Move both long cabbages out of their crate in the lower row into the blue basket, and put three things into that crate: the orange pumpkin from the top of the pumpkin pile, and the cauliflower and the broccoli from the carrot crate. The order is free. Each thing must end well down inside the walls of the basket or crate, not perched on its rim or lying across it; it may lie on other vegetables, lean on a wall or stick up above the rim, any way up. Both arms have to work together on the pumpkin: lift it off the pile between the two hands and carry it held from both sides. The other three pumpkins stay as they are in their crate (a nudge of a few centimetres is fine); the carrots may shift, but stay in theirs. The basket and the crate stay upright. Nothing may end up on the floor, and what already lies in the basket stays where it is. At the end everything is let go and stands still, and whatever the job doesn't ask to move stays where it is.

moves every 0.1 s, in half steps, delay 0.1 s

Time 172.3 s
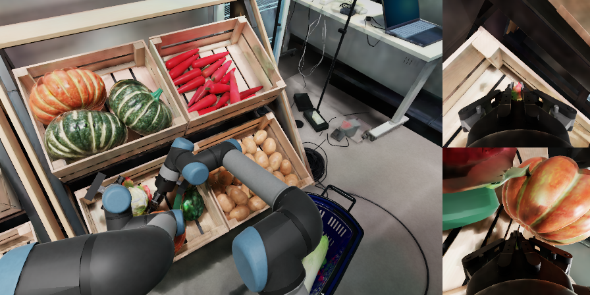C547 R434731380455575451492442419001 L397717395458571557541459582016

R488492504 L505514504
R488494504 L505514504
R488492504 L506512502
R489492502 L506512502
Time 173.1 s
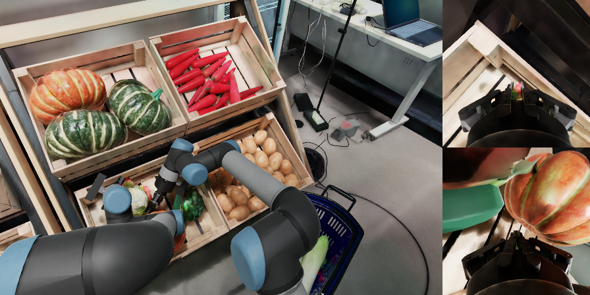C547 R434733380455575451491442419001 L397719396458571557541459582016

R490492505 L506510502
R490490505 L507510503
R490490505 L505512504
R490492505 L507512505
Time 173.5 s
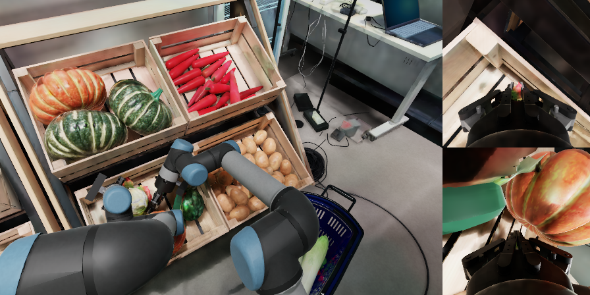C547 R433734381455575451491442419001 L397719396458571557541459582016

R490490505 L507512505
R490490505 L507508503
R490486503 L506506502
R492486503 L506506500
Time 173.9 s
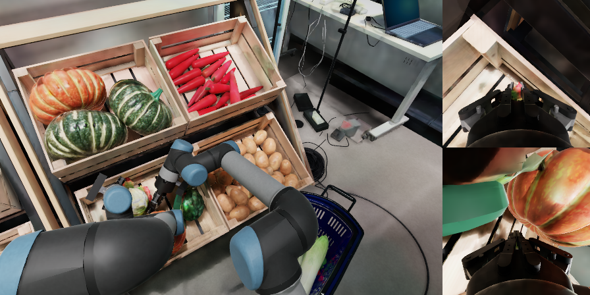C547 R433735381455575451491442419001 L396720397458571557541459582016

R492486503 L506506500
R492486503 L506506500
R492486503 L506506500
R492486503 L506506500
R492486503 L506506500
R493488502 L506504502
R495490502 L504502501
R497492501 L502500501500500500500
R499492502 L499498502
R502492501 L499496502
R502492501500500500499 L499496502
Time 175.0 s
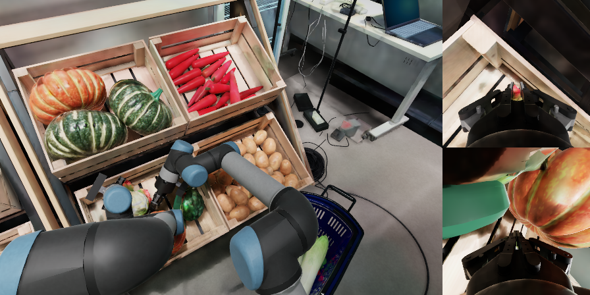C547 R433735381455575451492442419001 L396720397458571557540459582016

R504494501 L497496501
R506496502 L495494502
R508498501 L494492504
R508498501 L496492505
